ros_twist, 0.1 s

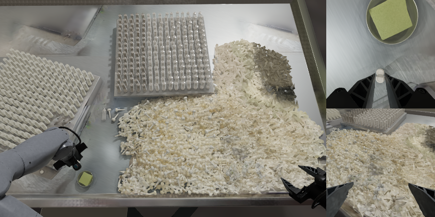R 252 -491 205, 69 43 -59, 50 -86 -4, 82. L 348 331 27, 1 0 -100, -65 76 0, 14. Camera 66 -44 1157, 42 0 -91, 0 -100 -1

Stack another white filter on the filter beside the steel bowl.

right_twist: {linear: {x: 0.000, y: 0.000, z: 0.000}, angular: {x: 0.00, y: 0.00, z: 0.00}}
right_gripper: {position: 0.082}
left_twist: {linear: {x: -0.001, y: -0.001, z: -0.024}, angular: {x: 0.00, y: 0.05, z: 0.01}}
left_gripper: {position: 0.000}
